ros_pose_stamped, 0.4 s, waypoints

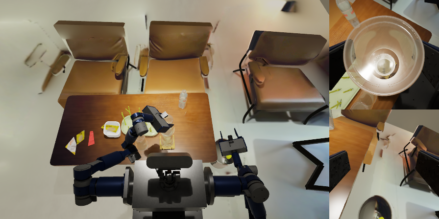R 392 -413 172, 93 -4 -38, 9 -95 31, 86. L 389 -4 359, 33 -49 -81, -83 -55 -1, 73. Camera -138 11 1414, 50 0 -87, -1 -100 -1
right_pose: {position: {x: 0.3916, y: -0.4126, z: 0.1716}, orientation: {x: 0.821, y: 0.125, z: 0.548, w: 0.105}}
right_gripper: {position: 0.0860}
left_pose: {position: {x: 0.3890, y: -0.0036, z: 0.3585}, orientation: {x: 0.838, y: -0.450, z: 0.273, w: 0.143}}
left_gripper: {position: 0.0728}

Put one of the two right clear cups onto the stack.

right_pose: {position: {x: 0.3924, y: -0.4107, z: 0.1733}, orientation: {x: 0.821, y: 0.125, z: 0.547, w: 0.105}}
left_pose: {position: {x: 0.3879, y: -0.0037, z: 0.2778}, orientation: {x: 0.837, y: -0.451, z: 0.271, w: 0.151}}
left_gripper: {position: 0.0701}
